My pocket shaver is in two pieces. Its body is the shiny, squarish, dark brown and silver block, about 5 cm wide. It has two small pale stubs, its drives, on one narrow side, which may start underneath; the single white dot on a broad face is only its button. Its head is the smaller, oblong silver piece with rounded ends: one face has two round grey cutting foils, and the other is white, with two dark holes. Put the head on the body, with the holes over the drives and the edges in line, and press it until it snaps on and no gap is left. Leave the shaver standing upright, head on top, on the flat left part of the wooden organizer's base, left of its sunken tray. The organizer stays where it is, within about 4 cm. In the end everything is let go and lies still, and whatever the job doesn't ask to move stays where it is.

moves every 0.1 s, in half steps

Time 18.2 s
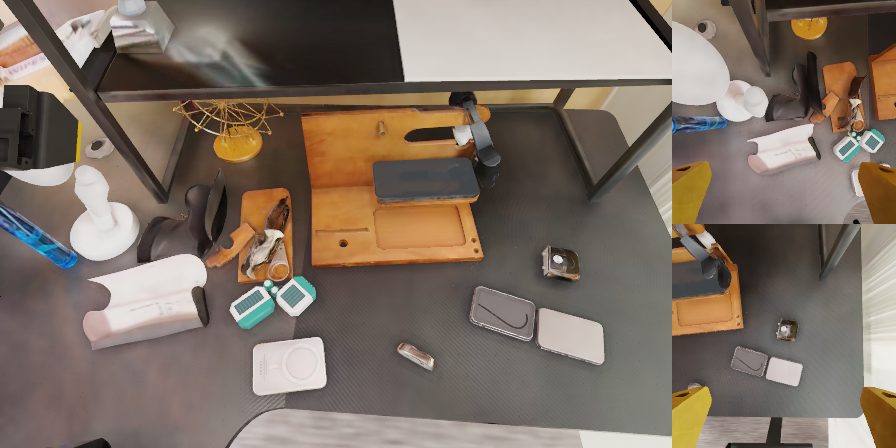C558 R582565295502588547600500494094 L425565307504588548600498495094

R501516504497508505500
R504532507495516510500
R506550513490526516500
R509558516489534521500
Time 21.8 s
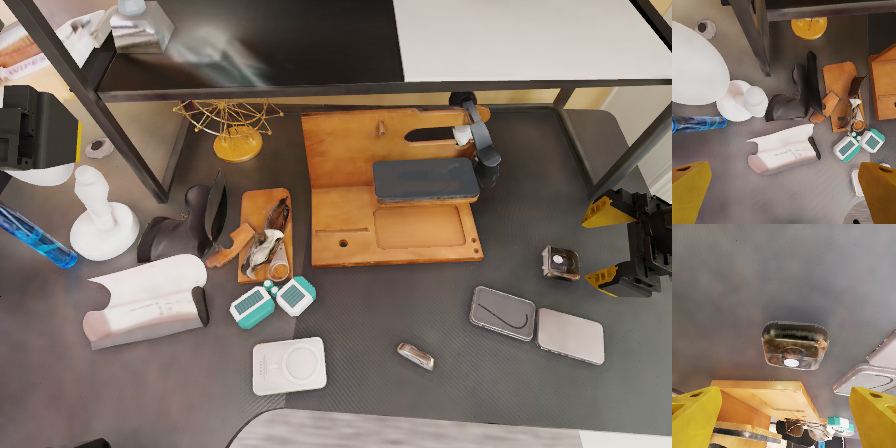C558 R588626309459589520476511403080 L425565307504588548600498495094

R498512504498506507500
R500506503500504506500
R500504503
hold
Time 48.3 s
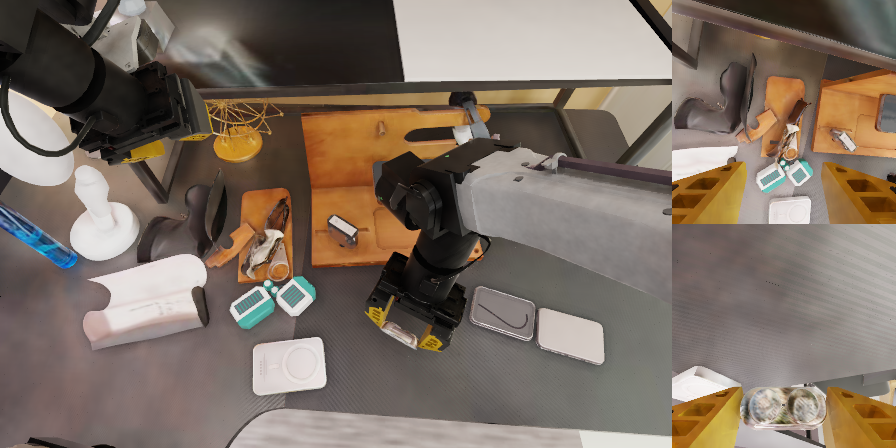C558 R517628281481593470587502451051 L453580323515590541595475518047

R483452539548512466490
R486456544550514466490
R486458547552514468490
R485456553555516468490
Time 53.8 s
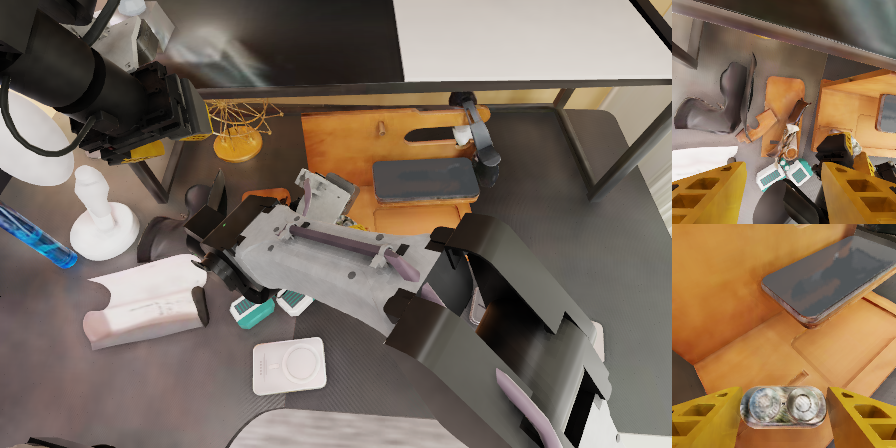C558 R499621322552548571580501440051 L453580323515590541595475518047

R504518502493500498490
R503518500493500498490
R503518500493500498490
R503516500493500501490
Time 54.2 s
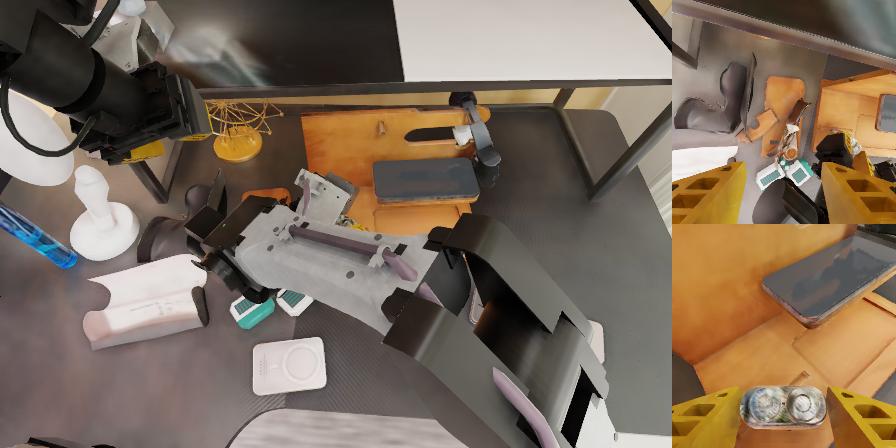C558 R499621322553547571580501440051 L453580323515590541595475518047

R504516499493500501490
R504514499493500501490
R503514497
R503508497
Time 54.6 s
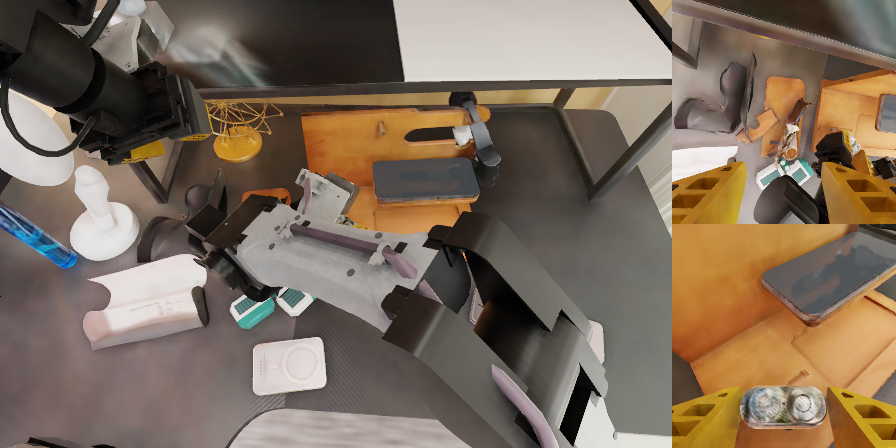C558 R500622322552549570580500440051 L453580323515590541595475518047

R503508497
R503506497
R503506497
R503506497
R503506497
R503506497
R503506497
R503506497
R503506497
R503502497
R503498497
R503492497500500503490
R505484496
R505480496
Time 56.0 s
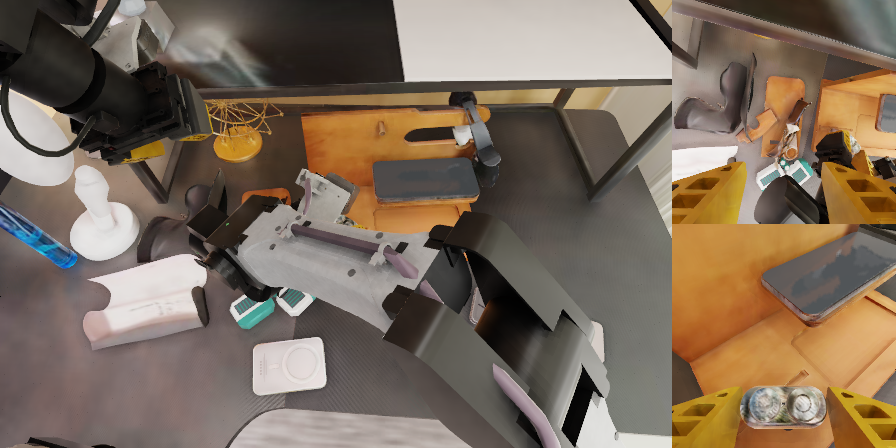C558 R500622322552549570580499440051 L453580323515590541595475518047

R505476496
R503478497
R503478497
R500478497
R503478497
R502478499
R500478497
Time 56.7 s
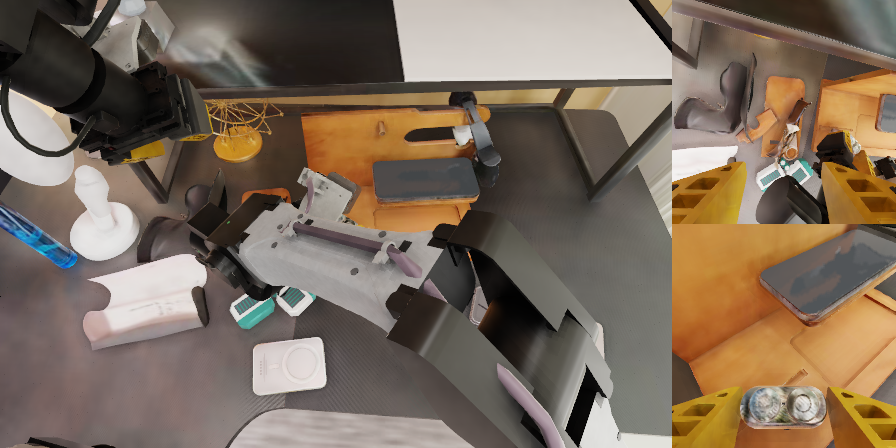C558 R500622322552550569580500440051 L453580323515590541595475518047

R499478498
R499478498
R497478503507500502490
R497480503508500501490
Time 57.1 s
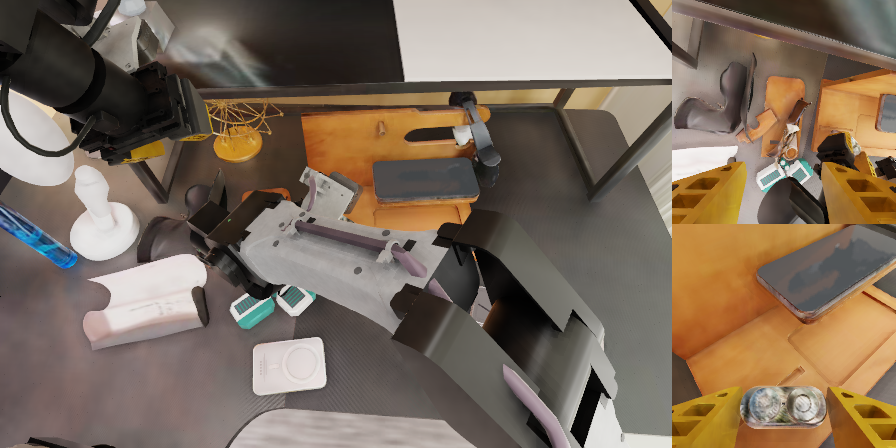C558 R500622321552552568580499440051 L453580323515590541595475518047

R498480504508500501490
R498480504508500501490
R498482504507500499490
R498484504507500499490
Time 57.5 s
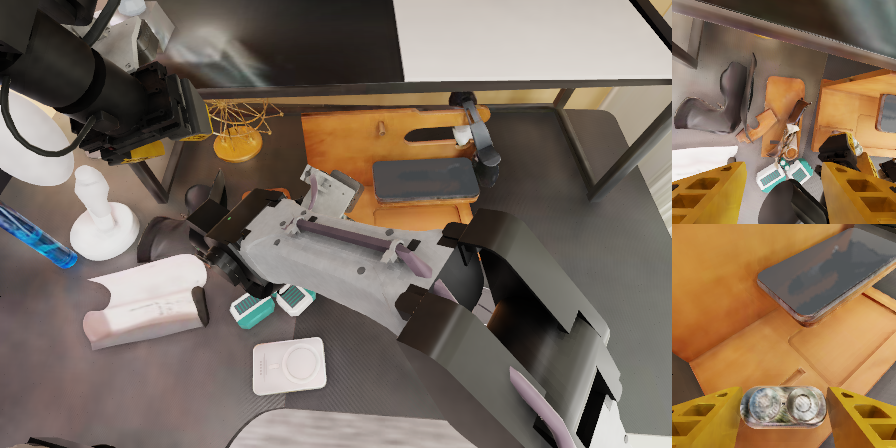C558 R500621321552552568580501439051 L453580323515590541595475518047

R500488506506500498490
R498492504
R498494504
R497496503
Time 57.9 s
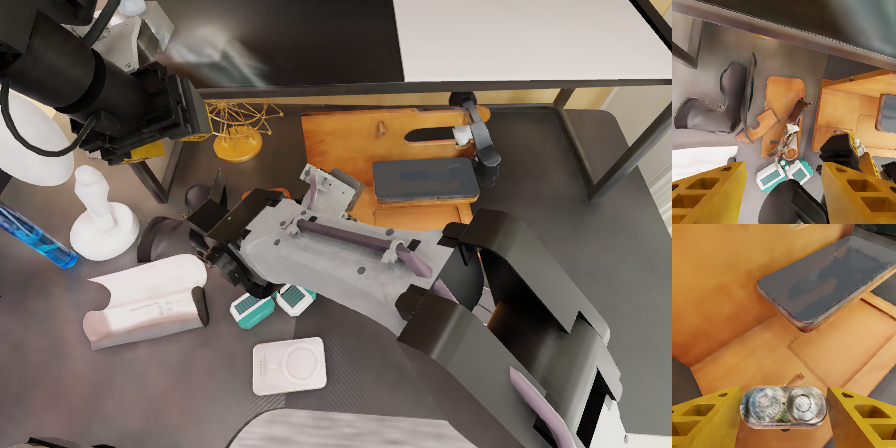C558 R501620322552550569580501439051 L453580323515590541595475518047

R497496503
R497498503
R497498503
R497498503
R496498501
R496498501
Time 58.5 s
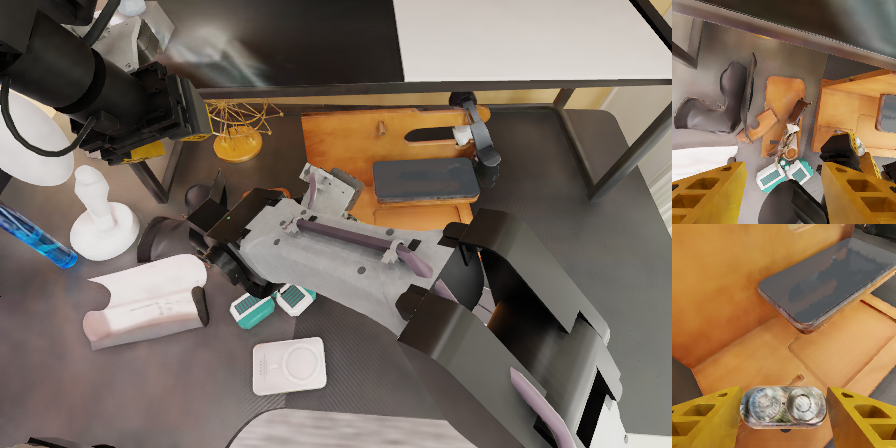C558 R501620322552549569580501439051 L453580323515590541595475518047

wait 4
R500506500
R500510500
R498516501
R498520501497500497490
R500524500
R498528501
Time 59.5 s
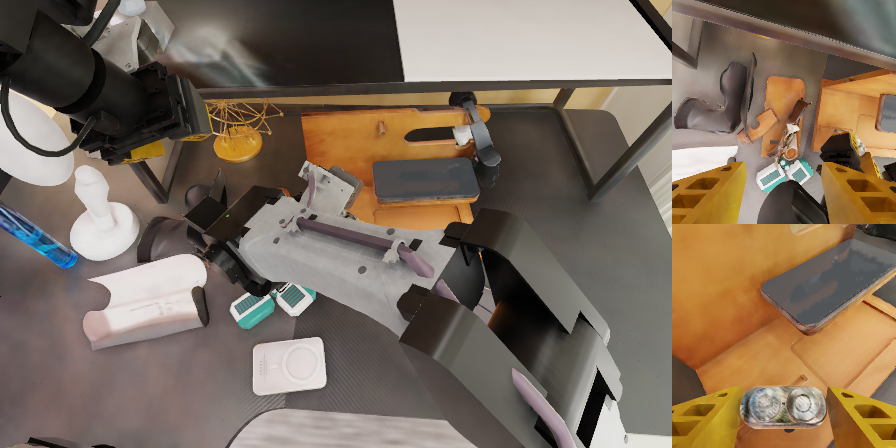C558 R500619322552549570580502439051 L453580323515590541595475518047

R500530500
R502530499496498495490
R502530499496498495490
R503530497495498494490
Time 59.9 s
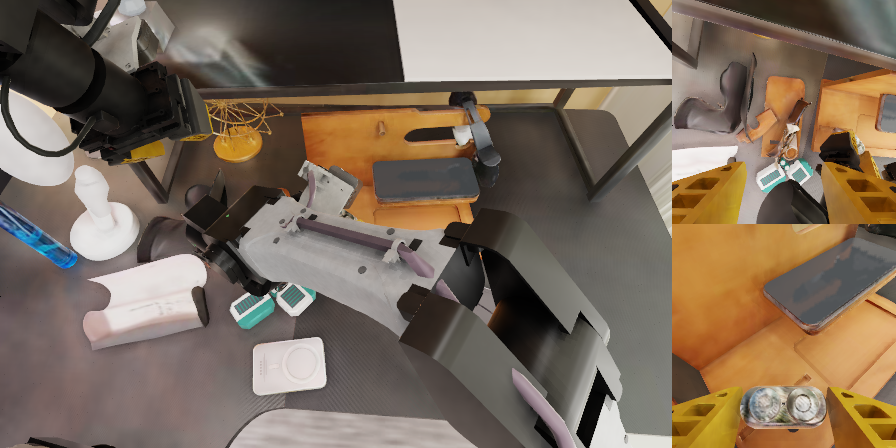C558 R500619323551549570579504439051 L453580323515590541595475518047

R506530495493500492490
R506530495493498492490
R503528495493498492490
R506528495493500492490
R508526493493500492490
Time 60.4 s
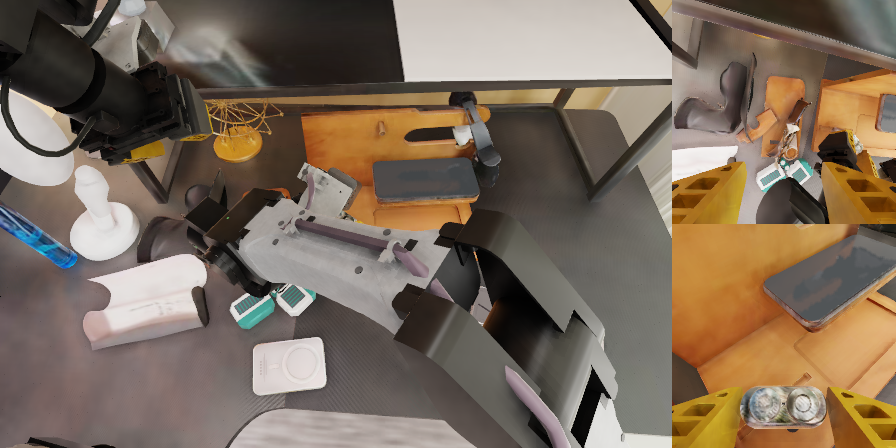C558 R500621323552549570580502440051 L453580323515590541595475518047

R505518496
R503508497
R502504499
R500504497
R500504497
R502504499
R502504499
R502504499
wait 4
